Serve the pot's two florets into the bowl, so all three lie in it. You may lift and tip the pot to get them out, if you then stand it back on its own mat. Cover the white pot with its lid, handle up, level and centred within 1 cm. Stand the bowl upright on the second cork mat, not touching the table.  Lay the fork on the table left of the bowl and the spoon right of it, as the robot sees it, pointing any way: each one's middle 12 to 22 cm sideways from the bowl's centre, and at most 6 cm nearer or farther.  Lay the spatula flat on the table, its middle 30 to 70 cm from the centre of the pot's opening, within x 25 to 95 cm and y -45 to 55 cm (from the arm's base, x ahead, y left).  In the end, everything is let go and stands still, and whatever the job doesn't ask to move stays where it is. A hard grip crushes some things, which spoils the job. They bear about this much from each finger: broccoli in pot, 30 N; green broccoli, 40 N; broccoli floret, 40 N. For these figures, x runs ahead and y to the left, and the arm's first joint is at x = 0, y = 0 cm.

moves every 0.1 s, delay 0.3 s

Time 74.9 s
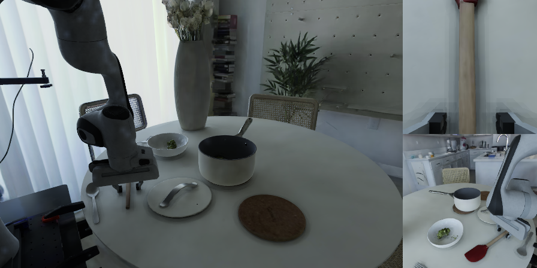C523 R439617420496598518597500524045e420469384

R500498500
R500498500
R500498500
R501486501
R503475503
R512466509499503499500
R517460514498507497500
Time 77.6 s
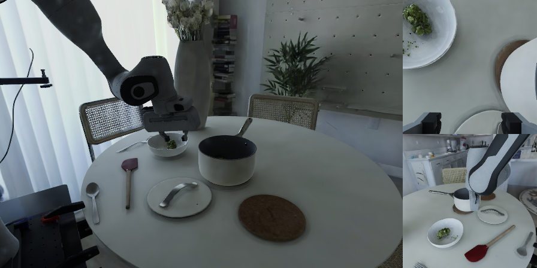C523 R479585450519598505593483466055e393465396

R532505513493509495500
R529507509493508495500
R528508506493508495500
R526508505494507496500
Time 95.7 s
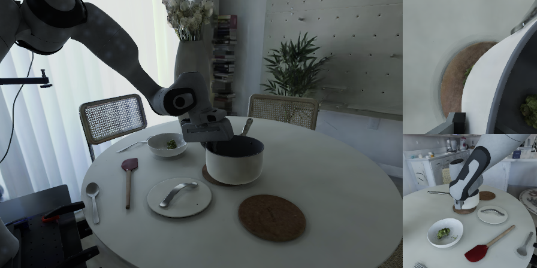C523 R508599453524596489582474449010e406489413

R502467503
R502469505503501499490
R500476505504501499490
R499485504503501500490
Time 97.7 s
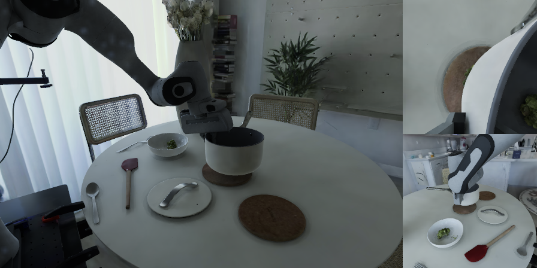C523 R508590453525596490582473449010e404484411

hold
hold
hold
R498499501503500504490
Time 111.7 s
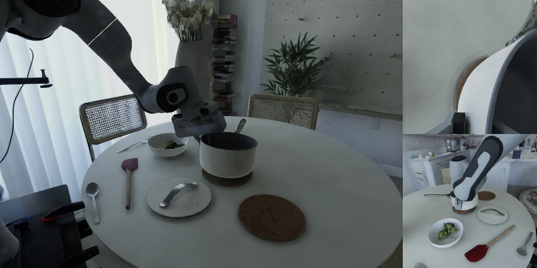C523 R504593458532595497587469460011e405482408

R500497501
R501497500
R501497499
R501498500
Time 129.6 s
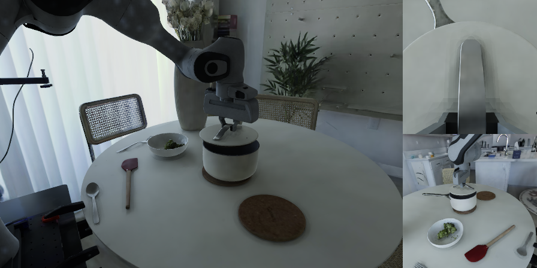C523 R524576446502600500577499436021e423481396

R506514503
R506514503
R506514503
R506513503
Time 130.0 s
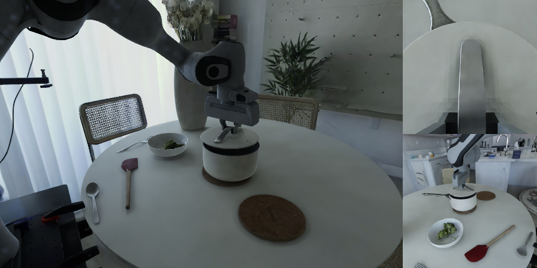C523 R524578447501600499577499436021e424483397

R506512503
R506511503
R506510503
R506509502
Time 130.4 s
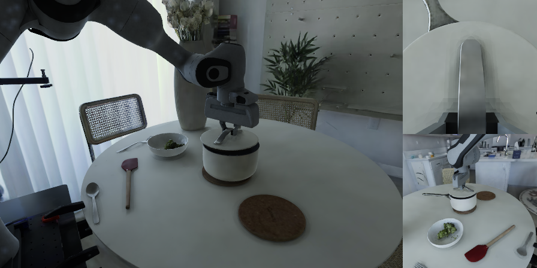C523 R524579447501600499576499436021e424484397

R505506501
R502503501
hold
R498498501
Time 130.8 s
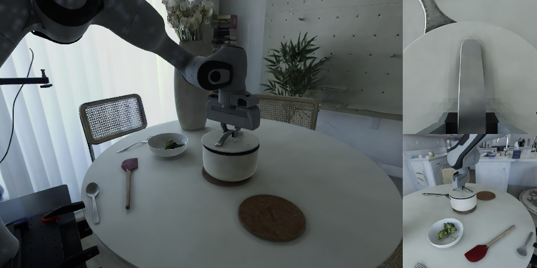C523 R525582447500600500576500435021e425486397

R498497500
R498498499
R498499499
R498499498
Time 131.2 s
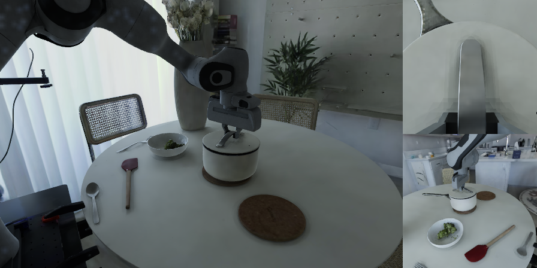C523 R526582448500600500576500435021e426487397

R499499499
R499499499
R499499499
R499499499
R499499499500500500524
R499499499500500500524
R499499499500500500523
R498501498
R498504497
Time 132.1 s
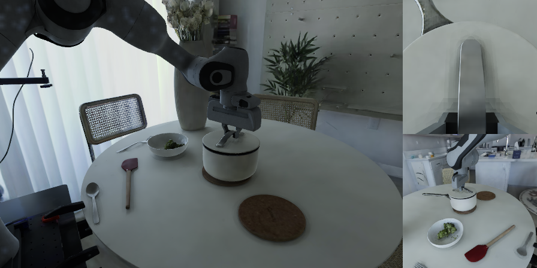C523 R526581448500600500576500435041e426487397

R498506497
R498505497
R499504499
R500502500
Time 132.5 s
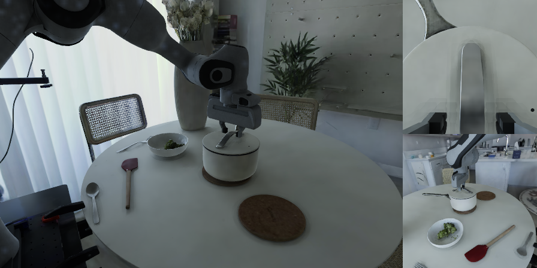C523 R526581448500600500576501435045e426486397

hold
hold
hold
R499489502
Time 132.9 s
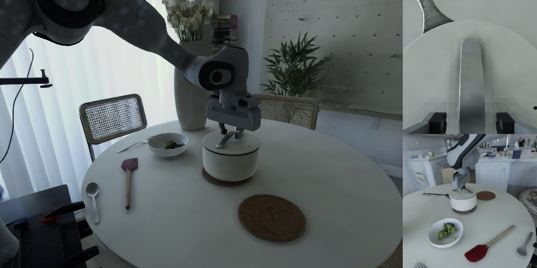C523 R525581447499600500576501435045e425486397

R497477503
R484470508
R472467512
R473475509
R465483510
R461490509
R467495504497501499500
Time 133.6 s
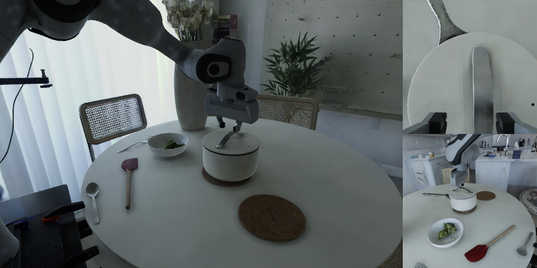C523 R521574452500600502576502436045e422482397

R464498506
R463500508
R466500507
R463503508499501498495
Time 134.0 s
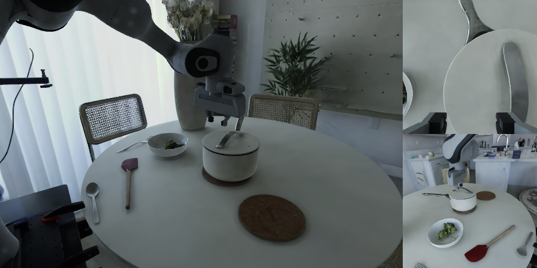C523 R511572456498600501577502436045e417478397

R461504509499501498495
R461506508
R459508510
R457509511
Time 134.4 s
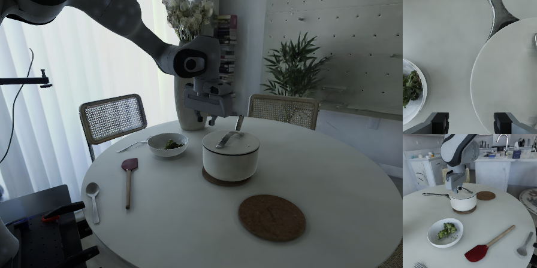C523 R501574461498600501576502435037e412474398

R459509511
R458510511499500497496
R457511512
R456512512
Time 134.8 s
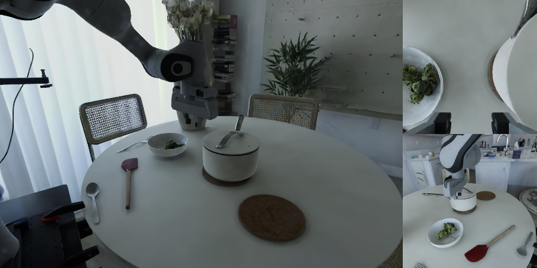C523 R488578465498600500576502435037e406472399

R456512513e488491496
R456512513e489492497
R458511513
R458510512
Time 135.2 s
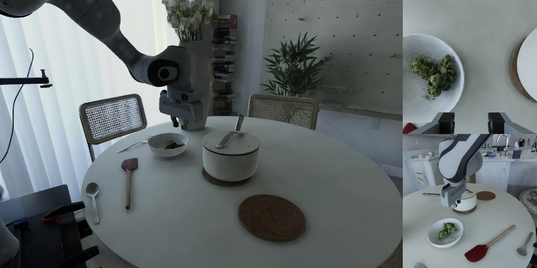C523 R475583470498600499576501436031e402471400

R458510513501500498500
R464508511
R464509512
R463510513
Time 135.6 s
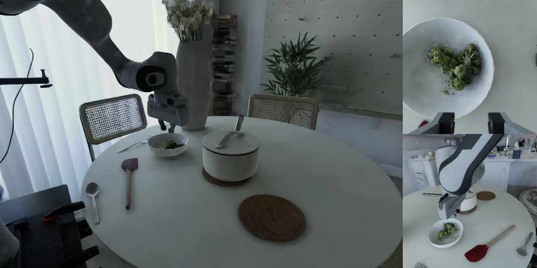C523 R463588475498600499576501436031e399471401

R470507510
R468509512
R466511513
R473509511
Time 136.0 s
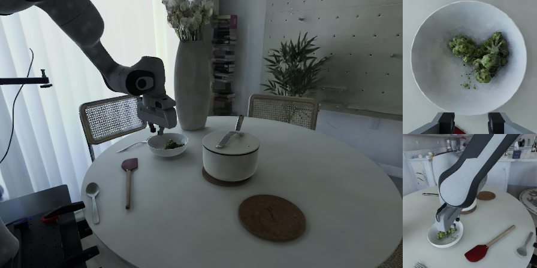C523 R451591478498600499577501436031e395471402

R470512513501500498500
R468514515
R475513513
R471515515
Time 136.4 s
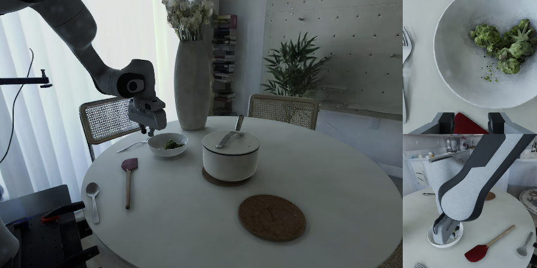C523 R442594481498600500577501436031e392471404

R468517516
R474514514
R471515516
R471515516501500498500
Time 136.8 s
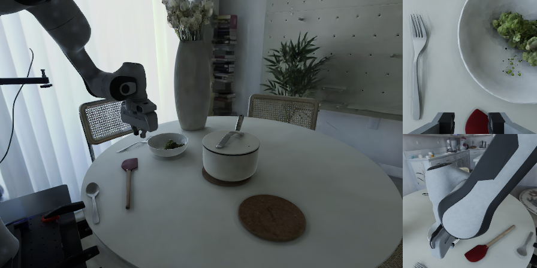C523 R433597485498600500577501436031e389472405

R476513515
R478512515
R481511515
R484510515
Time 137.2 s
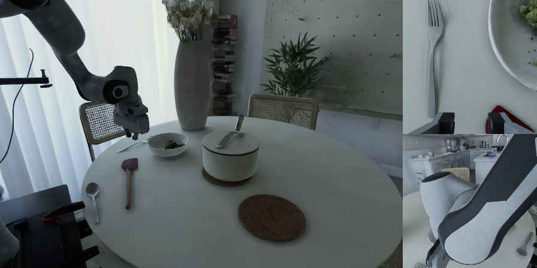C523 R423600488499600499578501437031e386474407

R486510514
R488509514
R490508513
R492508513
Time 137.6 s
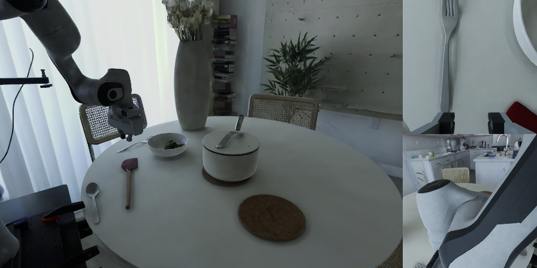C523 R418602489499600499578500437031e383475409

R492507513
R492507513
R493507513
R495506512
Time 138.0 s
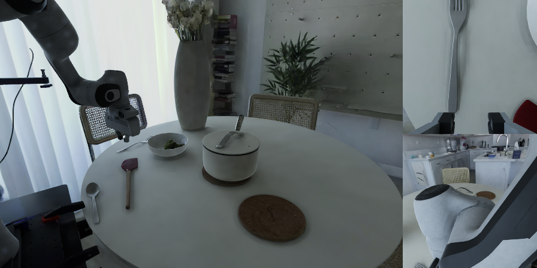C523 R415604491499600499578500437031e382476410

R497505511
R499504510
R500504510
R500504508
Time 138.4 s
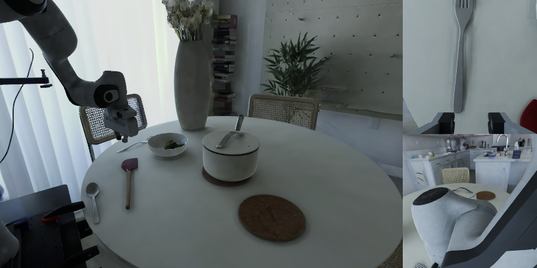C523 R413605491499600499578500437031e381476410

R500503506
R500502503
hold
hold
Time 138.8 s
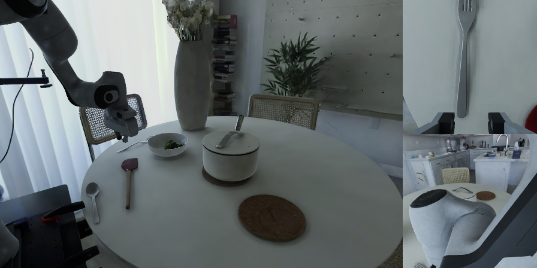C523 R413605494500600500577500437031e381477411

hold
R500499499
R500499499
R500499499
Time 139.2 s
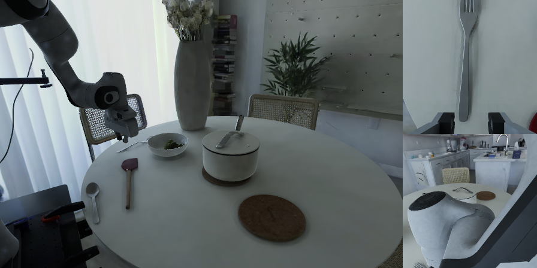C523 R413606494500600500577500437031e381478412

R500499499
R500499499
R500499499
R500499499
R499505500499502500500
R498512502499504500500
R497520504499505500500
R496526506500505500500
R496527507500504500500
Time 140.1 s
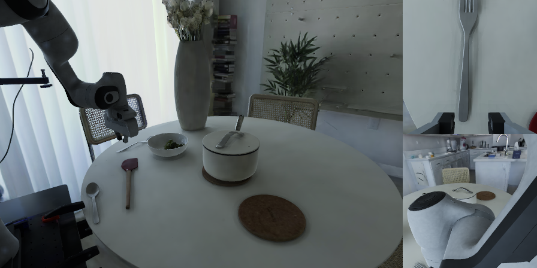C523 R413606494500600500576500435031e381479412

R498521507
R499518507
R499514507
R499513506
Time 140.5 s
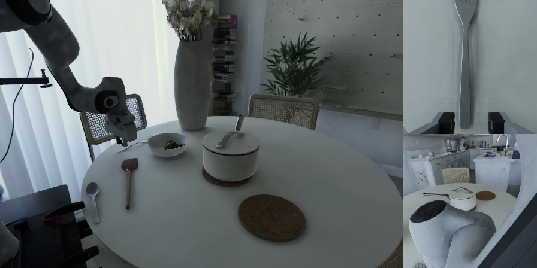C523 R411612494501600499574499433031e381482414

R499513505
R499513505
R500512504
R500510504
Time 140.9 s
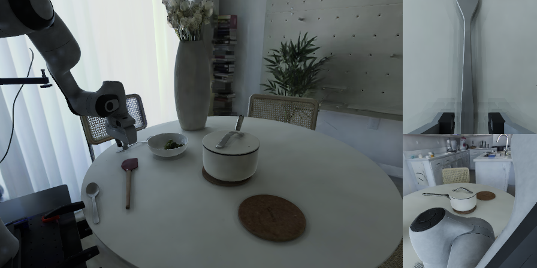C523 R411615495501600499574498433031e381484416

R500509504
R500509504
R500507504
R500506504501502502500
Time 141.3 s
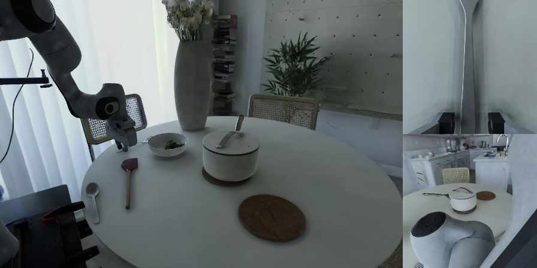C523 R411617495502600499574498433031e381486417

R500506504501502502500
R500506504501502502500
R500506504
R500506504
R501506503
R501506503
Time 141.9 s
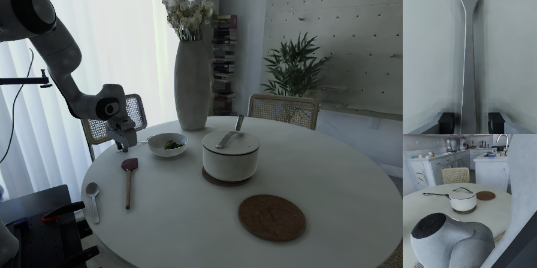C523 R411618495502600499574498432031e381486417

R501505502
R501505502
R500500500500500500500
hold
